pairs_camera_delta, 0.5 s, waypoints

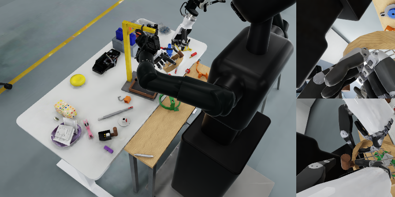R 156 -238 1234, -15 97 -19, -50 9 86, 35, tips -15 117 192, -16 177 201, -26 128 150, -48 134 143, -69 139 137. L 136 -175 1247, 94 24 23, -15 -30 94, 11, tips 57 139 190, 60 173 199, 60 135 146, 80 139 136, 101 145 128. Camera 1143, 0 -62 -78

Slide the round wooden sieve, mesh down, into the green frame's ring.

R: position x=-1 y=+9 z=-1 rotation rx=+0.1 ry=+0.1 rz=+0.0 grip=-2 thumb thumb_x=+0 thumb_y=+0 thumb_z=+0 index index_x=+0 index_y=+0 index_z=+0 | L: position x=+0 y=+0 z=+0 rotation rx=+0.0 ry=+0.1 rz=+0.0 grip=-11 index index_x=+0 index_y=+0 index_z=+0
